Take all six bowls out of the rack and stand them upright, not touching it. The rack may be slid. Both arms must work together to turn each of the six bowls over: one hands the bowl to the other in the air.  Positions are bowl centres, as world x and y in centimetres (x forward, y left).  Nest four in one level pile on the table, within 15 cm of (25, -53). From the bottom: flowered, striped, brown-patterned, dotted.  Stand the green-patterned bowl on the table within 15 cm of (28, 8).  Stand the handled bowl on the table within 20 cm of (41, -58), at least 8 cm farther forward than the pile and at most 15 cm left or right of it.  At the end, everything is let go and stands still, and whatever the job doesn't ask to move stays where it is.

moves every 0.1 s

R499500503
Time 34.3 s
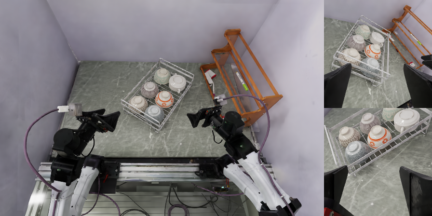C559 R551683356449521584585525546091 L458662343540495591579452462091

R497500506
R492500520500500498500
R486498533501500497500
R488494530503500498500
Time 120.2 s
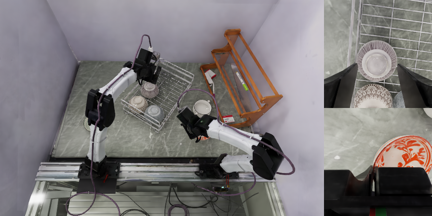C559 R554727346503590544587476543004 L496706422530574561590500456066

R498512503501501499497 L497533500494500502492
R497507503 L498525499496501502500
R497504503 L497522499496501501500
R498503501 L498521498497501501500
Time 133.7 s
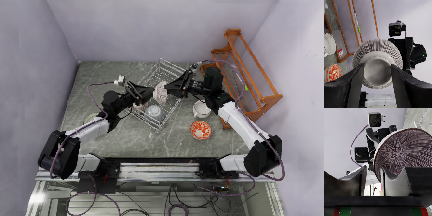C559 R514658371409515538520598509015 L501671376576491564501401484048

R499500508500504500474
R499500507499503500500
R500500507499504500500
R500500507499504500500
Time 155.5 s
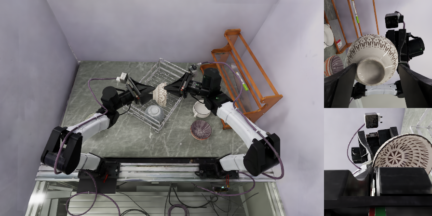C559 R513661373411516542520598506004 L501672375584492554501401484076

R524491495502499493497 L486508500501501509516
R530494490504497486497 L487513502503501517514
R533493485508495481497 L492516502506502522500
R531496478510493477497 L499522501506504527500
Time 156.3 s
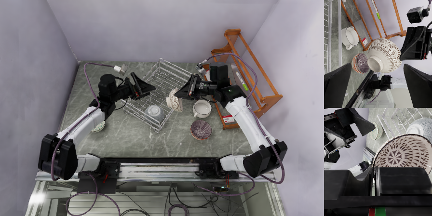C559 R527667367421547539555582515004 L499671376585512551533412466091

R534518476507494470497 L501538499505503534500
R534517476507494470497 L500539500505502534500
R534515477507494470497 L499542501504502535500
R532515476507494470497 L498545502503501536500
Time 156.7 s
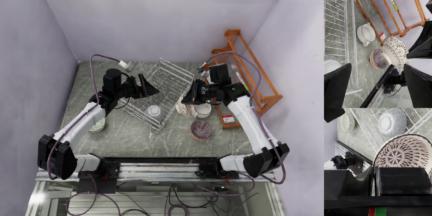C559 R535674363435566538575562520004 L501673376581528551553428455091

R532514475507494470497 L497545503503501536500
R533513476508494470497 L496544503504501536500
R535512477508494470497 L495542503504501536500
R536510479508495469497 L494540503504501536500
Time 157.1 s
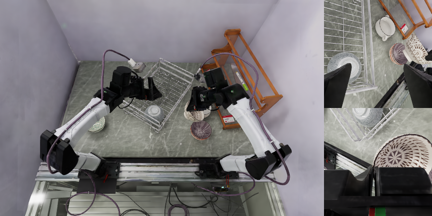C559 R540680357451579537587542527004 L502677376573542553568447449091

R536511480508495469497 L493539503505501536500
R537512481508496469497 L492538503505501536500
R538514482508496469497 L491538503505501536500
R538523484507497469497 L491541504503501535500
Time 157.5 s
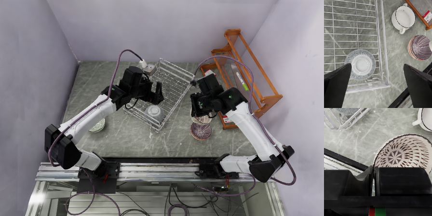C559 R547684351472587541592513536004 L504681377561556556577475442091

R536533485505498469497 L491545504502501533500
R530527490503499476497 L489541504499500526500
R525524495503500480497 L489541503496499521500
R520518500505501485497 L490537503495499517500
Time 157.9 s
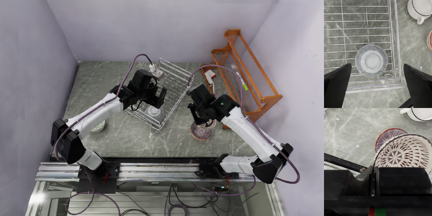C559 R551693347488590542592494539004 L504689377549565557580491441091

R517519500505501486497 L494535503494500514500
R514518500504500488497 L495534502494500513500
R513512502505501491497 L496532500494501511500
R512508503504502492497 L496528499494501510500
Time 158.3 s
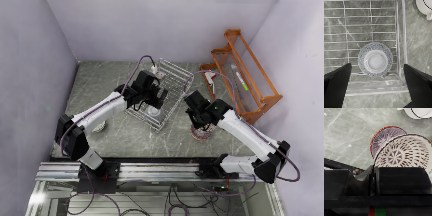C559 R553700347495590542590486541004 L504694379545569556581495441091

R512506502504502493497 L496525499495501509500
R511505502504502493497 L495525499494500509500
R511507501503502493497 L495526498494500509500
R512508500503502492497 L496526498494500508500
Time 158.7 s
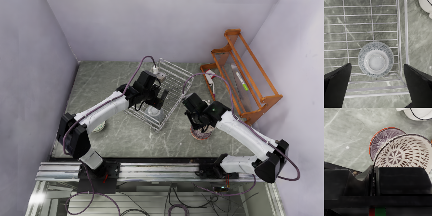C559 R553703347497590544590483541004 L504696379544571555581496442091

R512506500502502493497 L495524498494501508500
R512503501502502493497 L495522497495501507500
R512500501502502494497 L495520497495501507500
R512499501502502494497 L495519497495501507500
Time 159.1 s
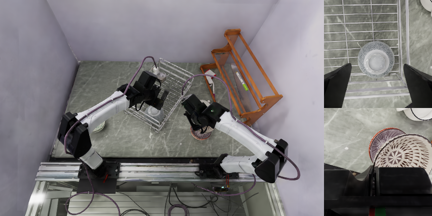C559 R553704347498589545589482541004 L504697380543572555581496442091

R512499500502502494497 L495519497495501507500
R513500500501502494497 L495519497496501507500
R513500499501502494497 L495519496496501507500
R513500499501502494497 L495519496495501507500
R513500499501502494497 L495519496495500507500
R513500499501502494497 L495519496495500507500
R513499499501502494497 L495519496496500507500
R513499499501502494497 L495519497495500507500
R513499499501502494497 L495519497495500507500
R513499499501502494497 L495519497495501506500
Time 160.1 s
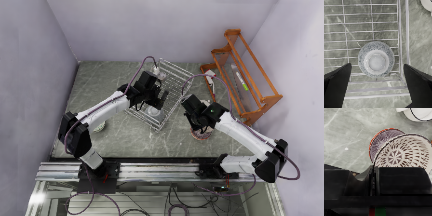C559 R552704347498589545589482541004 L504697380543572555581496441091

R513499499501502494497 L495519497495500506500
R512499499501502495497 L494519496495500506500
R510500498500501496497 L495519496495501506500
R508500497499501497497 L494519496495501506500
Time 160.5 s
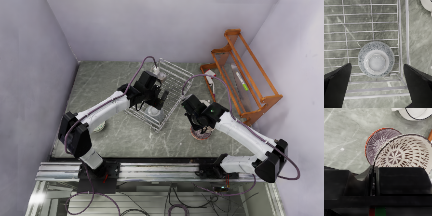C559 R554704348501589546589478539004 L504697380543572555581496441091

R506500497 L494519496495501506500
R505500498 L495519496495501506500
R505500498 L495519496495501506500
R505500498 L495519496495501506500
R505500498 L495519496495501506500
R505500498 L495519496495501506500
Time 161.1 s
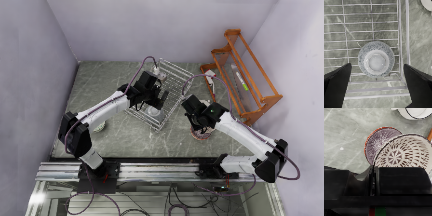C559 R554704347502589546589478539004 L504698380542572554581497441091

R505500498 L495518496496501506500
R505500498 L496514496497500505500
R504500498 L497509497498500503500
R503499499 L496506498
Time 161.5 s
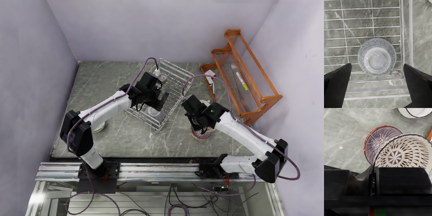C559 R555704347502589546589477540004 L503700379541575552581498441091

R502499500 L496505498
L497505498
L497505498
L497505498
R500502500 L497507499
R499504500 L497510499498500503500
R496514501501498500497 L499520499496500505480
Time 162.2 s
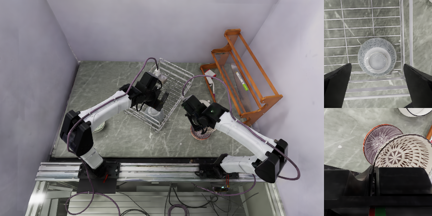C559 R556705346503589545589477540004 L503701379540575552581498441089

R494523502 L500529500494500506480
R492528503 L500535500493499507473
R489526505503498502497 L500533499494499506487
R487521507504498503497 L499527498495499505491
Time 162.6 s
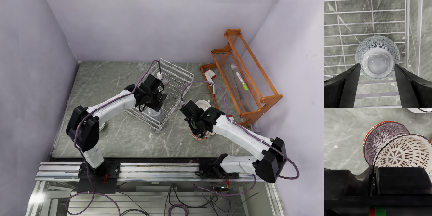C559 R556713345505590544588475541004 L504710379536581547581499441060

R488515508504498503497 L499520498497500504500
R489512507503499503497 L498518498497499504500
R491511506503499502497 L498518498497499504500
R492512505 L498518498497499504500
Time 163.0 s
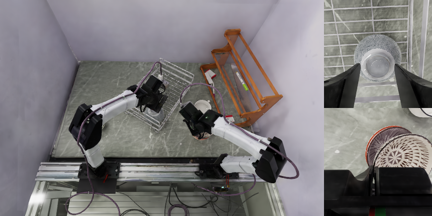C559 R555716346503589545588476541004 L504713379534583545581499441060

R493512504 L498517497497499503500
R493512504 L498515497497499503500
R493509504 L498512497498499502500
R493509503 L498512497498499502500
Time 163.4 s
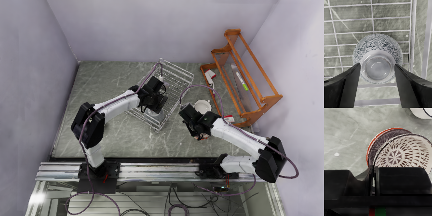C559 R555719347503588547588476540004 L504716379532584543581499441060

R494510502 L498513497498500503500
R495509501 L498512497498500502500
R495507501 L498511497
R496505501 L498508497
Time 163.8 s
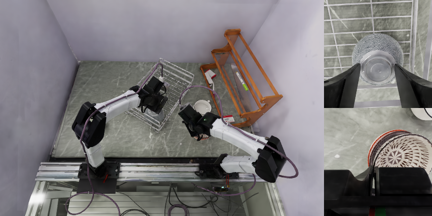C559 R554720347502588547588476540004 L504717379532585542581499441060

R496504501 L498507497
R496504500 L498507497
R496504500 L498507497
R497505500 L498507497
R497504500 L498507498
R497504500 L498507498
R497504500 L499505498
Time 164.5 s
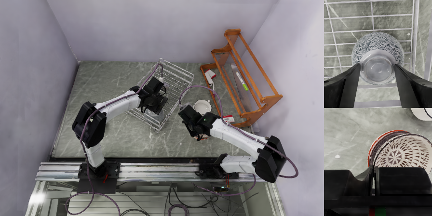C559 R554720347502588547588476540004 L503718379531585542581500441060

R497505500 L499504499
R497505500 L499503499
R497504500 L499503499
R497503500 L500503500
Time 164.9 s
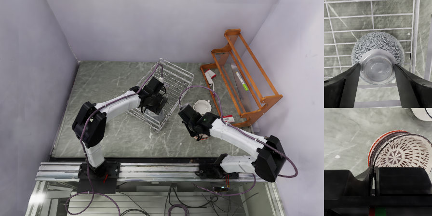C559 R554721347503588547588476541004 L503718379531585542581500441060

R497503500 L500503500
R497503500 L500503500
R497503500 L500503500
R497503500 L500503500
R497503500 L500503500
R498502500 L499502500
R498501501 L499502500
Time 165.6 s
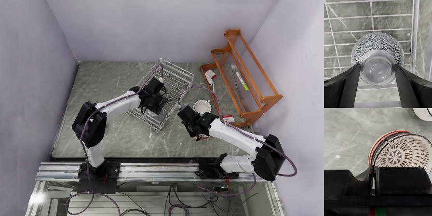C559 R554721347503588547588475541004 L504719379531585542581499441060

L499502499
L499502499
L498502499
L498502499
R499500500500500501514 L498501499500499501460
R499500500500500501513 L498502499500499501460
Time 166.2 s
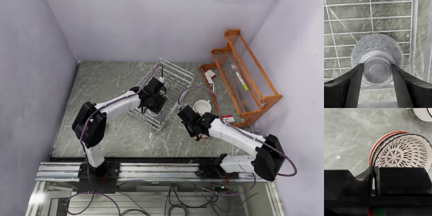C559 R554721347503588547588475541010 L504718379532584543580499441049

R499500500500500501511 L496501498499499502460
L496503496498499502460
L496503496498499502460
R500501498 L495503496498499502460
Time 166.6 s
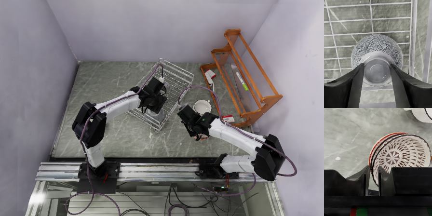C559 R554721348503588548588475541016 L504718380532584543580500441047

R500497498 L496500497
R500493498 L496497499499499501490
R500478498 L497484503502499499490
R499464498 L498471507505499496490
R496451501498500506500 L499450510509499492490
R495448503497501511500 L500430513513500489490
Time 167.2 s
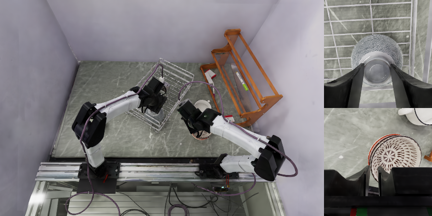C559 R552712349501587549589477540016 L504717379532584543580500440047

R497459502494501514505 L500416512517500486490
R499475497493500511505 L501420512516500486490
R496482496492499513500 L498419510516499485490
R491483496492498515500 L497425509515499486490
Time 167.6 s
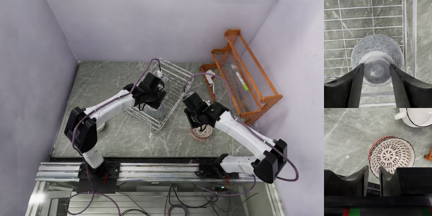C559 R552705351495588547592486537020 L504703381539577551580499440047

R487474502493499522500 L495423506514499483490
R484466507494500527500 L494417504515499479490
R484472504495498523506 L496426503513499481490
R482470503495497525506 L498433502509498477490
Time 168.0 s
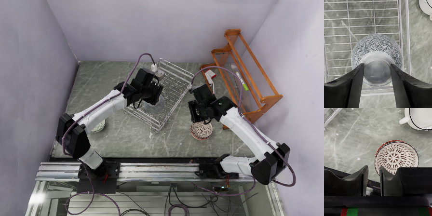C559 R551700355483588544595502531022 L502693381544570556581497441047

R479469504495497527505 L501444501505498474490
R478463508495498531500 L503453501500497469490
R477458511495499533500 L502457500498497466490
R473458511495499535507 L504460496496497464490
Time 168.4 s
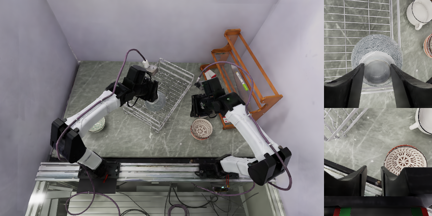C559 R549692358464583542593526527027 L501687381555562556581478446047

R471458511495499536507 L506460495495498463490
R471458512495499537508 L508458495495499462490
R471454512496499537500 L508455495496499461490
R471451513497499537505 L508453495497499461490
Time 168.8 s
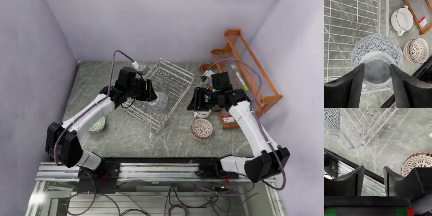C559 R545686362445573541583552519036 L500688380566553553575451455047

R472449513497499538500 L508452495497499461490
R473448514497499538506 L508450495498500461490
R475447514498499538500 L506449495498500461490
R476448513498499537506 L505449494498500461490
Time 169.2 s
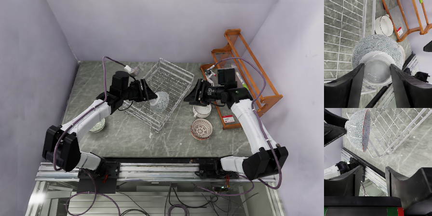C559 R540676368429556543566574513042 L501687379576540552561428466047

R477449512498499537500 L504448493498500462490
R478453510496499536505 L503447493499500462490
R480455509496498534500 L502446493500500463490
R485460505499497527500 L501447495503501470490
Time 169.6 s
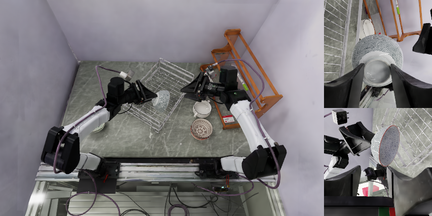C559 R534667373419536546543590505047 L502685377582525552541411479047

R485464502501496521500 L500448495504501473490
R484471499502496516500 L499448495505501475490
R483476497502495513500 L497454494505501477490
R483482495501495511500 L496459494504501480490
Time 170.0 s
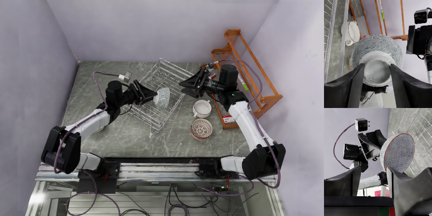C559 R531661376416524548530595504047 L503681377584513553525405484047

R486485494502495509500 L496460495506501483490
R488489495502495506500 L496461496506501484490
R489491496502496504500 L496463495505501484490
R488492496502496503500 L495466495504501484490
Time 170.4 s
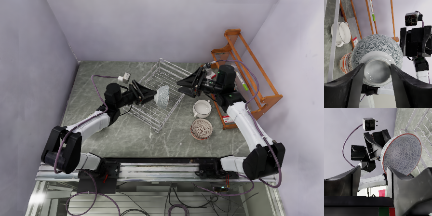C559 R528660375414520546525597505047 L503679377584506554516402486047

R488493496502496503500 L495468495504501484490
R491494497502497503500 L495469496504500486490
R495494497502497502500 L495470497504500487490
R497495497502497502500 L496472499505500490490
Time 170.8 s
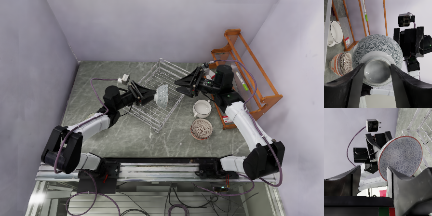C559 R526659375414520547524597505047 L502677376584500554507401488047

R497496496502496501500 L496474499505500492490
R497496496502496501500 L496476500506500493490
R497496496502496501500 L496478500505500494490
R497496496502496502500 L496479500506500495490
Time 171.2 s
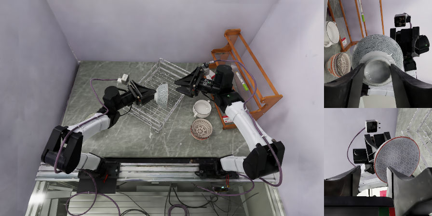C559 R526659376414520547525597504047 L502675376584498554505401488047

R497495495502496502500 L496480500505500495490
R497495495502496502500 L496480500505500495490
R497496495502495501500 L496480500505500495490
R497496495502495501500 L496480500505500495490
R497496495502495501500 L496481500505500495490
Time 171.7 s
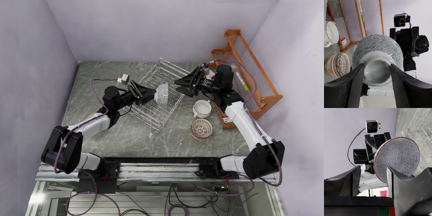C559 R526659376414520547524597504047 L502675376584497554505401488047

R497496495502496501500 L496481500505500495490
R498495494503496501500 L496482500505500496490
R498495494503496501500 L496485500504500497490
R497495494503495501500 L496486500504500497490
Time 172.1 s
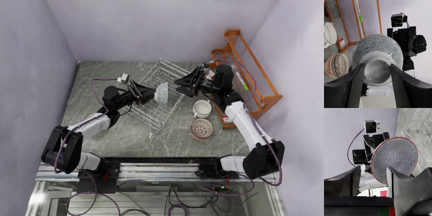C559 R526659376414520547524597504047 L502674376584496554503401487047

R497495494503495501500 L497486500504500497490
R497495494503495501500 L497486500504500497490
R497495494503495501500 L497486500504500497490
R497495494503495501500 L497486500504500497490
R498495495503496501500 L497486500504500497490
R498495495503496501500 L497487500504500498490
R498496496502497501500 L498489499503500498490
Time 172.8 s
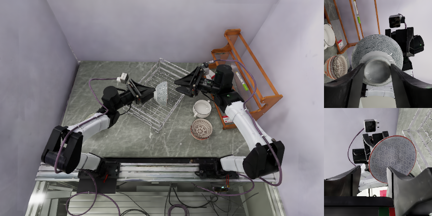C559 R526659376413519546524597505047 L502673376584494555502401485047

R498497496502497501500 L499491498
R499497496501497501500 L500492498
R499497496 L500493498
R499498496 L500493498
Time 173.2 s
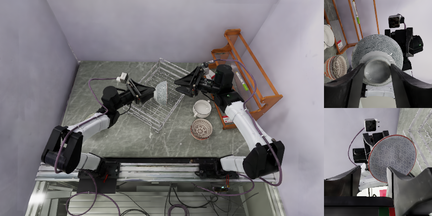C559 R526659375413518546524597506047 L501672376583493555501401485047

R499498497 L500494498
R499498497 L500494498
R497498497 L500494499
R495498496 L500495499
R485498495501497501500 L500495499501500500490
R477499494501497502500 L499496499
